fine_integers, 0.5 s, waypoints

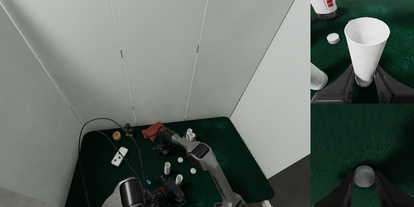R 380 -43 15, -2 -1 -100, 8 -100 1, 34. L 166 -89 47, 50 -71 -49, -82 -57 -1, 31. Camera -80 37 975, 70 -4 -71, -8 -100 -3
38024,-4263,1501,31286,1232,-340,3365,16608,-8940,4705,21056,-11083,12342,3116

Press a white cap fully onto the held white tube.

36031,-4097,7501,31594,-193,244,81,16690,-8845,4725,20990,-11230,12324,0
